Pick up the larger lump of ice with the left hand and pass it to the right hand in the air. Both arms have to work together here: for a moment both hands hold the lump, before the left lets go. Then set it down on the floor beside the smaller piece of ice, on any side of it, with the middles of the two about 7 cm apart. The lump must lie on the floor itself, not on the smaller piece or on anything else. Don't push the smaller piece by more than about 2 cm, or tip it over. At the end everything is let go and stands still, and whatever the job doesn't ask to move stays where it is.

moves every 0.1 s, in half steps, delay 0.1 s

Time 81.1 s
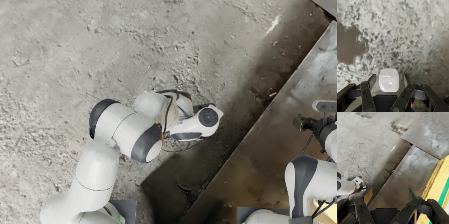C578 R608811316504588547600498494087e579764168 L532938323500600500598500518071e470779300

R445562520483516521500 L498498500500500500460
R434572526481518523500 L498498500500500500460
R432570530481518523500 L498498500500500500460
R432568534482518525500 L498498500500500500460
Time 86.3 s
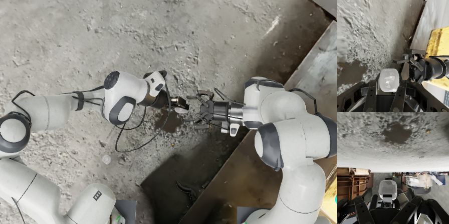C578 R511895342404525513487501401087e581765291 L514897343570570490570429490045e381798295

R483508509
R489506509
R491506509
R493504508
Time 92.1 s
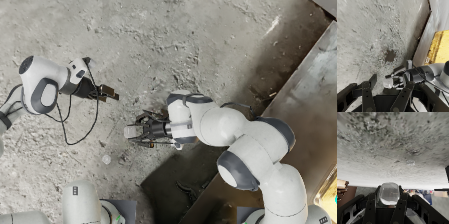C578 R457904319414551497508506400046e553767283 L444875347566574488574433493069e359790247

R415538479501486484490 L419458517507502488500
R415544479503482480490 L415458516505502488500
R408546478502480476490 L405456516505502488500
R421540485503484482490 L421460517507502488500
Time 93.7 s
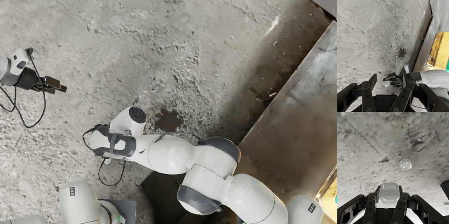C578 R424919305449583477543501410046e525784270 L400865351566574489574433492069e359789241

R462578494503490490490 L454492501503502486500
R470580498501492492490 L464494500503502486500
R474576502500494494490 L468496502503502488500
R476562502500494494490 L472498502503502488500
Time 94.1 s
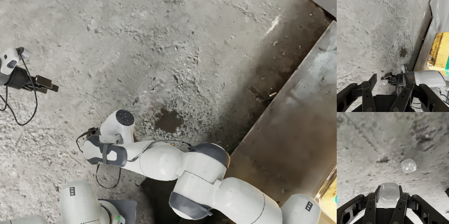C578 R419926304454586477546501411046e520792267 L395864352566574489574433492069e359789241

R480554501500494496490 L478498501503502488500
R484546499500494496490 L482500499503502486500
R488542499 L484500499503502486500
R490540497 L486502499503502486500
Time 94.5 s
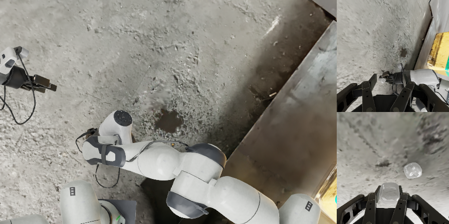C578 R418932304455586477547500412046e518798268 L393864352566574489574433492069e359789242

R490540497 L486502499503502488500
R490540497 L490500501503500488500
R490538497 L496502504503500488500
R492532497 L504502504503500490500
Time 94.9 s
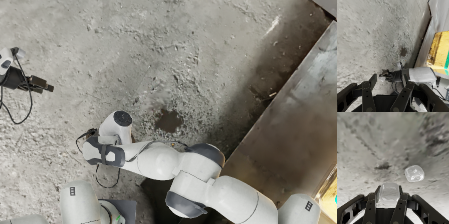C578 R417935304455586477547500412046e518800268 L391864351568573489572431491069e358791242

R492528497 L508502503501500492500
R492524497 L508502503
R492522497 L504500502
R492522497
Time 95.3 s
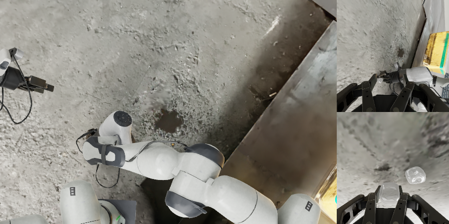C578 R417936304455586477547500412046e518801268 L392864352571569490568428490069e357795241

R492522497 L496496498
R494520496 L496496498
R496516498 L496498496
R500512498 L496500496
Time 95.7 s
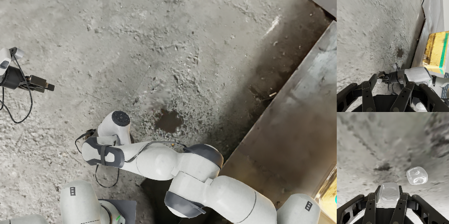C578 R416937304456586476548500413046e517803268 L392864352572569490568428489069e357795242

R504512498 L496502496
R508512497 L494502496
R508512497 L494502496
R510512497 L494502496
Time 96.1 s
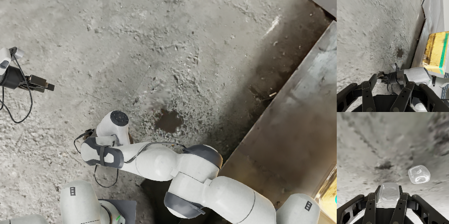C578 R415937304456586476549500413046e517804267 L392863352572569490568428490069e357795242

R510512497 L496502496
R510512497 L496504496
R510512497 L498504496
R510512497 L500504496
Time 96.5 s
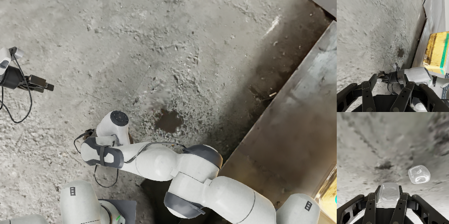C578 R415937304456586476549500413046e517804267 L392863352571570490569429490069e357795242

R510512497 L500504498
R510512497 L502504498
R510512497 L502504498
R510512497 L502504498
R510512497 L502504498
R510512497
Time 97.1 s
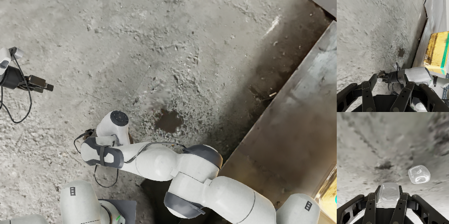C578 R415937304456586476549500413046e517804267 L391864352570570489570429491069e357794242

R510512497
R510512497
R510512497
R510512497
R510506497500500498524
R510500497500500498523
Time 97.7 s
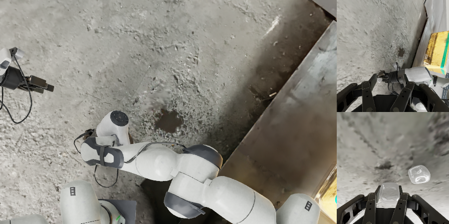C578 R415937304456586476549500413046e517804267 L392864352570570489570429491069e357794242

R512492499500500498524
R512484501500502498517
R514466503
R518448503
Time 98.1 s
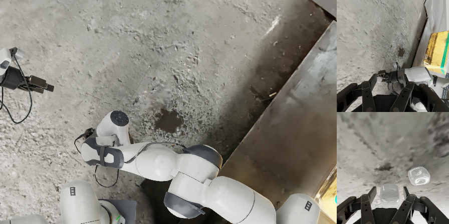C578 R416937304456587476548500412070e517803267 L392864352570570489570429491069e357794242

R522422505
R530402502
R540384499
R546374497
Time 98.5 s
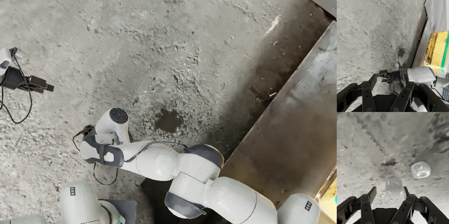C578 R415931307456587477548501412070e518800267 L392864352570570489570429491069e357794242

R550380493
R549390489
R547412485
R545430485
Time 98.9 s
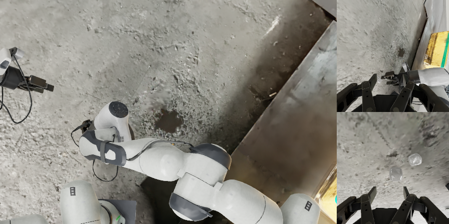C578 R417914309455587477548501412070e521788266 L391864352570570489570429490069e357794242

R541452483
R537468484
R533478484
R529480486
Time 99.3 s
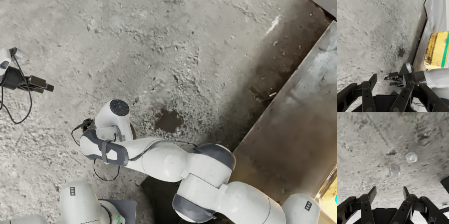C578 R418911308456587477548501412070e523784265 L391864352570570489570429490069e357794242

R527480486
R525480488
R523486488
R519494491
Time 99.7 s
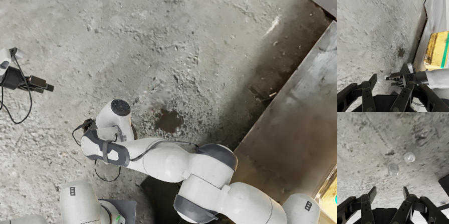C578 R420909308456587477548500412070e524781265 L391864352570570489570429490069e357794242

R511502491
R504508494
R498508498
R494506502
